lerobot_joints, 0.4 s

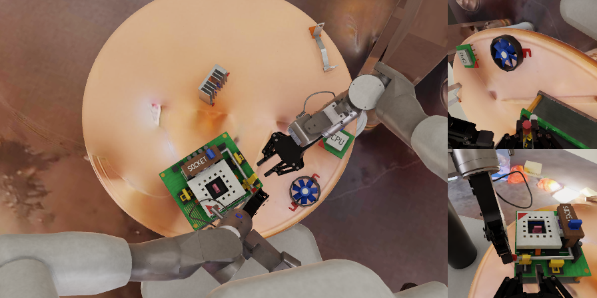R joints 33 35 -70 -46 26 -40 68, 313 -123 130, -23 83 -50, 96 27 1, 18. L joints -51 13 122 -90 29 41 -20, 267 -90 96, 37 -43 -82, -36 75 -56, 11. Camera 113 32 1304, 22 -7 -97, -30 -95 0
{"right_j1.pos": 33.2, "right_j2.pos": 35.1, "right_j3.pos": -69.6, "right_j4.pos": -45.5, "right_j5.pos": 26.0, "right_j6.pos": -39.6, "right_j7.pos": 68.1, "right_grip.pos": 26, "left_j1.pos": -50.7, "left_j2.pos": 12.9, "left_j3.pos": 122.4, "left_j4.pos": -90.3, "left_j5.pos": 28.9, "left_j6.pos": 40.6, "left_j7.pos": -19.9, "left_grip.pos": 16}

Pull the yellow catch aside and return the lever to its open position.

{"right_j1.pos": 32.8, "right_j2.pos": 40.3, "right_j3.pos": -71.5, "right_j4.pos": -61.3, "right_j5.pos": 18.4, "right_j6.pos": -26.6, "right_j7.pos": 59.0, "right_grip.pos": 26, "left_j1.pos": -51.0, "left_j2.pos": 13.1, "left_j3.pos": 122.6, "left_j4.pos": -90.9, "left_j5.pos": 28.8, "left_j6.pos": 40.8, "left_j7.pos": -20.7, "left_grip.pos": 7}
